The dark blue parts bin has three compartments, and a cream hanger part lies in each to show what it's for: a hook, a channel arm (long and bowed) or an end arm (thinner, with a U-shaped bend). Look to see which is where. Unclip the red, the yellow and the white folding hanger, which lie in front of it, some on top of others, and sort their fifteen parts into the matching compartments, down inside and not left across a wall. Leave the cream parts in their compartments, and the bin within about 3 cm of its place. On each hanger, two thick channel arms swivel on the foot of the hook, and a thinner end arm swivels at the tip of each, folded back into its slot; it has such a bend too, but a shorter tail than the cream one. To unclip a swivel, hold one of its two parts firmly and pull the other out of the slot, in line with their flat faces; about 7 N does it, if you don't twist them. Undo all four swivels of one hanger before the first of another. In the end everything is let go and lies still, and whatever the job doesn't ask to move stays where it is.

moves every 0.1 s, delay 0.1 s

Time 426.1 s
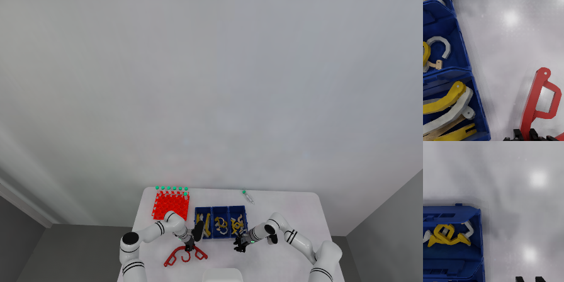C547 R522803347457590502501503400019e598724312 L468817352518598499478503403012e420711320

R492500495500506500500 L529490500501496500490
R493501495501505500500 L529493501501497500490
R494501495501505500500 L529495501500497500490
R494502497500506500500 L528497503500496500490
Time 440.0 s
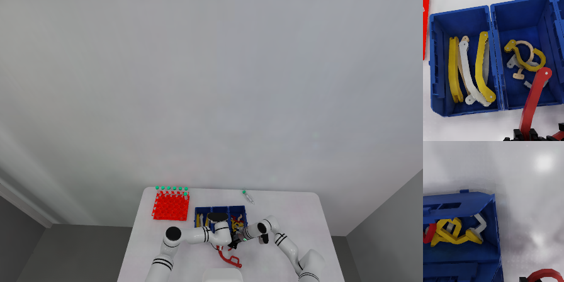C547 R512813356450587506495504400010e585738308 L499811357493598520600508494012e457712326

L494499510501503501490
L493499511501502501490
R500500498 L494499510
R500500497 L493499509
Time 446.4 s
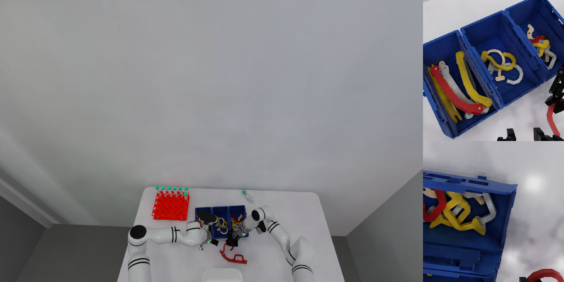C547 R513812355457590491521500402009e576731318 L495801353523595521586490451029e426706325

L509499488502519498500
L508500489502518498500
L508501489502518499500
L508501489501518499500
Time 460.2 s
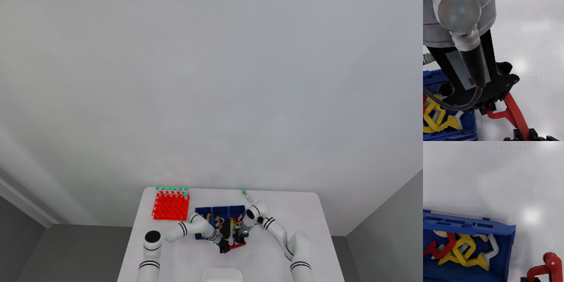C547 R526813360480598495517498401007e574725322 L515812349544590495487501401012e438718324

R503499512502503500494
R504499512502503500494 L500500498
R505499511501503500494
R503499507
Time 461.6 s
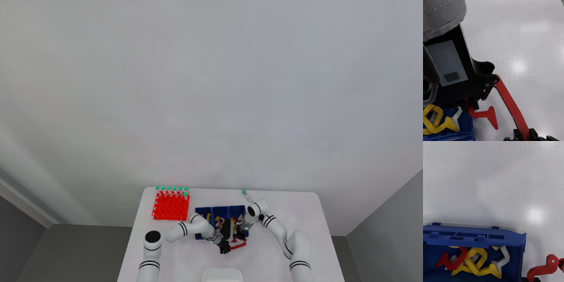C547 R528813365480598498514501401007e573724323 L515812348544590496490500401012e435717323

R498482524509487501494 L471493502500485501490
R499480526510486502494 L466491505500482502490
R500481526510486502494 L464490509501482502490
R500483525510486501494 L465489512501482501490
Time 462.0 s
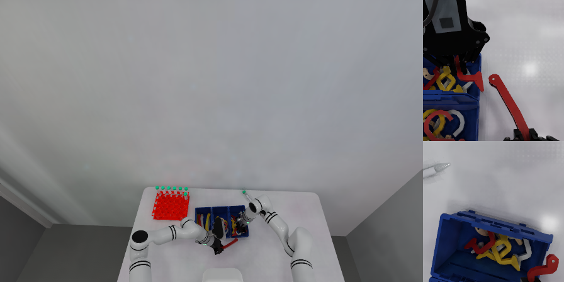C547 R527805375477597507534515407007e574721324 L503809349542591505515499401012e424713322

R499488522510487501494 L468489515500481501490
R499491519509487501494 L469489517500481501490
R499495515508488501494 L473490519501481501490
R500497514507489501494 L474492520501481501490
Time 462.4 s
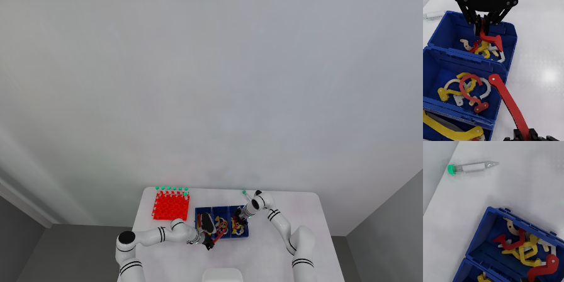C547 R526801383474595515551527419007e575719324 L491804356538591517542499409012e416707320

R500501512506490500494 L478494521500483501490
R500503510505492500494 L481496522500483501490
R498506507504493500494 L484500523500483501490
R497509504503493501494 L487502523501485501490
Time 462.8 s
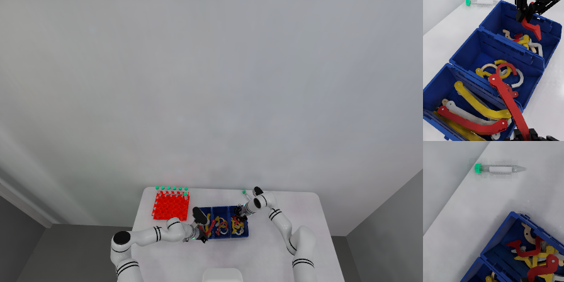C547 R526801388472594519561533428007e575719324 L484803363532591525562499421012e414705319

R497513501501495500494 L493506521500487501490
R496515499500497500494 L498510518499489501490
R495517497 L502513514499491501490
R496519497500499501494 L505514511500493501490
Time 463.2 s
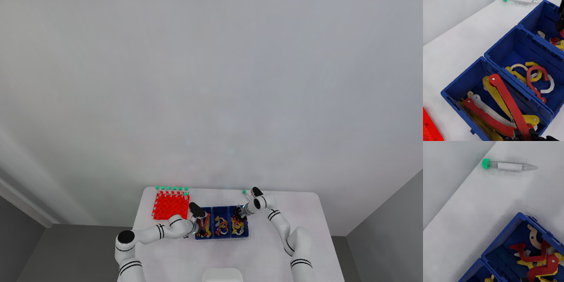C547 R525807389470593520566535433007e573721324 L480806373525592531576501436012e418708320

R498519496 L505513508499496500490
R499517495 L505511506
R498510496 L504507504
R500509496500502500494 L504506503
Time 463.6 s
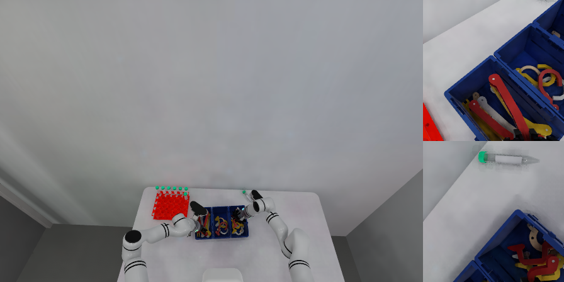C547 R525812388469593519566535433007e571724323 L481810376524592531579500438012e422711322

R500509497 L502505504
R501509496499502500494 L502505504
R500507497 L502504503
R500507497499502500494 L502504503500501500490
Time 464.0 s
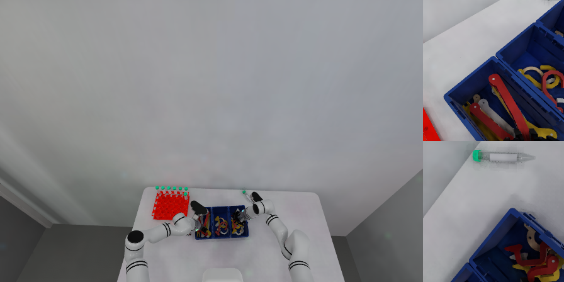C547 R525815388470593520563536431007e571725322 L481812378524592531579500438012e423713322

R500508497499502500514 L502504504500502500514
R500508497499502500513 L502504503500502499509
R501506497500501500511 L502502501500500499507
R500504497
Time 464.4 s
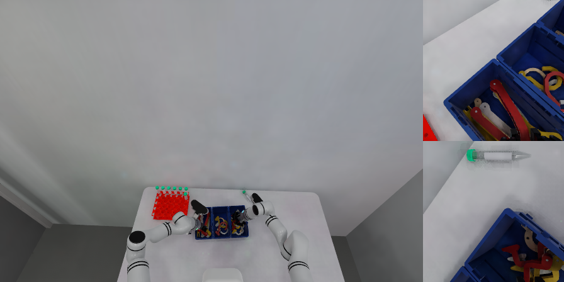C547 R525816387470593521562536430018e571726322 L481813380524592531577501437020e424713322

R501502498
L501501498
L501501498
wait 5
R502493494 L500493495
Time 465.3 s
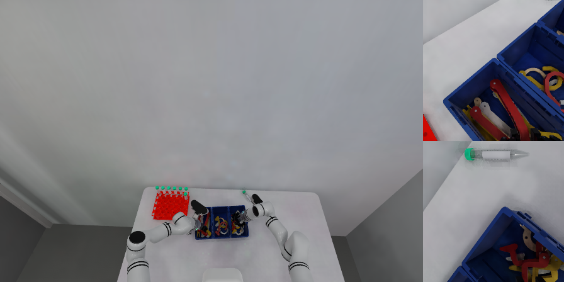C547 R525817387470593521562536430019e573727321 L481814379525592531578500437020e424713322

R505486488 L500486491
R510482483 L495480489
R512481480 L491479489
R512482479 L489481488
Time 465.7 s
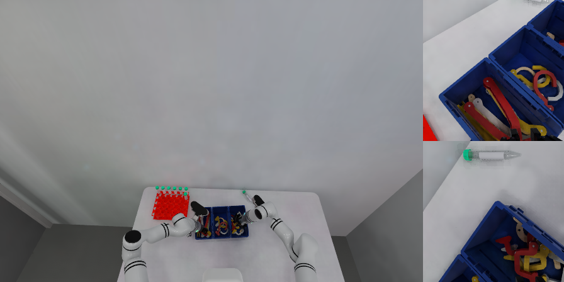C547 R527810380469593521561536430019e582727318 L482807374525592530577499437020e420709321

R512484479 L486483487
R512486479 L485485487
R511488479 L484487488
R511490480 L484490488
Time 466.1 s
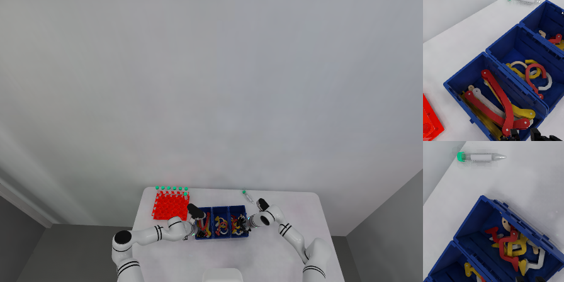C547 R531804372470593521561536430019e592726314 L478802367525592530577500436020e413704318

R511491481 L485492488
R510492482 L485494489
R510493484 L485494489
R509495485 L486495490
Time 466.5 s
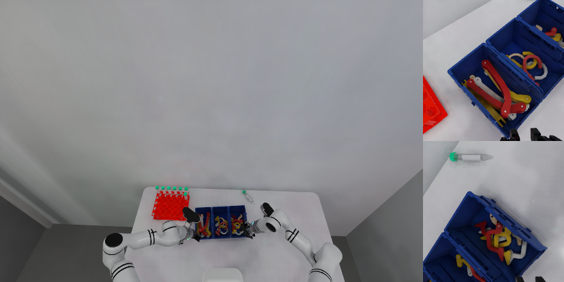C547 R534801364470593521562536430019e598726310 L473799361525592530577500436020e408702315

R508496486e509505488 L487496491
R505497492e504505492 L491498496
R503499493 L492499496
R502498491 L492498495
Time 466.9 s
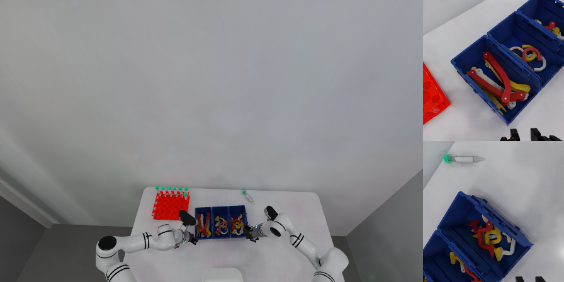C547 R537799360470593521562536430019e601727307 L470799358525592530577500437020e404700312

R503499493 L494498496
R504499495 L495499498
R503499495 L495499498
R504499495 L494499498
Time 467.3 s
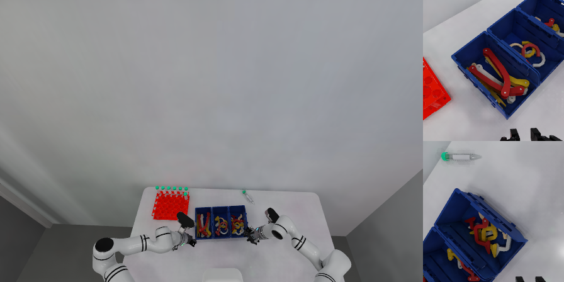C547 R538799357470593521562536430019e603727305 L468798356525592530577500437020e402700311

R504499496 L495499498
R503499496 L496499498
R503499495 L496499498
R502500497 L497499500
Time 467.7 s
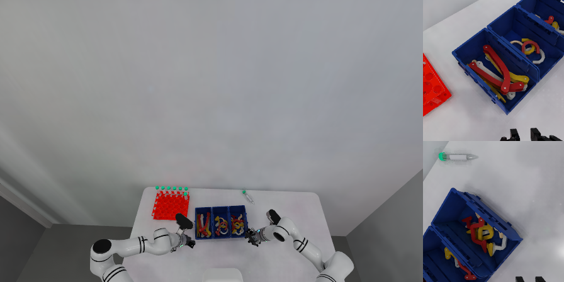C547 R539799356470593521562536430019e604727304 L466798354525592530577500437020e401700310

L498499501
L499499502
L499499502
L499499502
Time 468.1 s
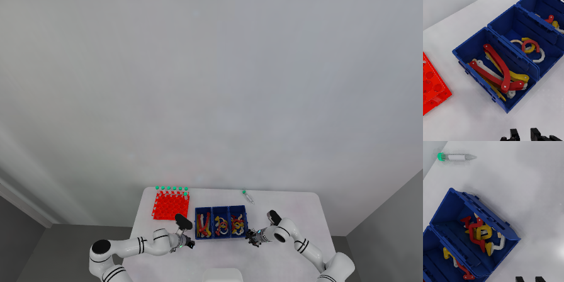C547 R539799355470593521562536430019e605727303 L466798354525592530577500437020e401700309

L499499502
hold
hold
hold
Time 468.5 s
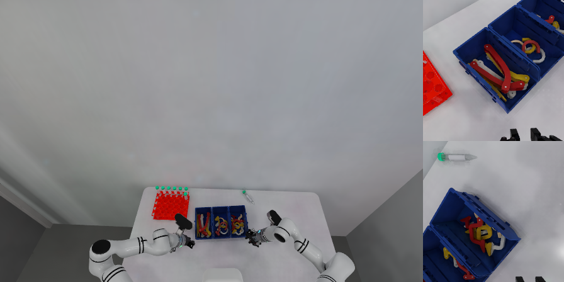C547 R539799355470593521562536430019e605727303 L466798354525592530578500437020e401700309

hold
hold
hold
hold
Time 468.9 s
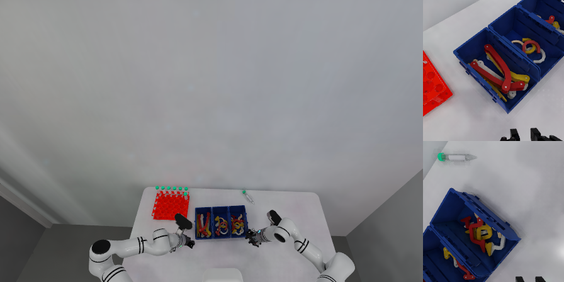C547 R539799355470593521562536430019e605727303 L466798354525592531578500437020e401700309

hold
hold
hold
hold
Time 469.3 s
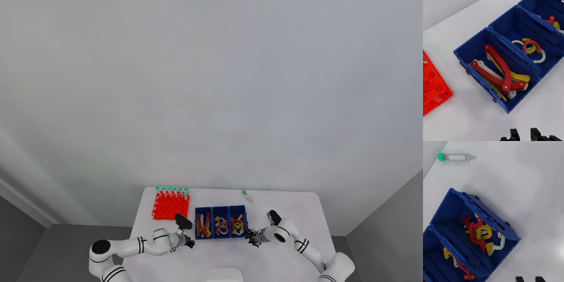C547 R539799355470593521562536430019e605727303 L466798354525592531578500437020e401700309

done
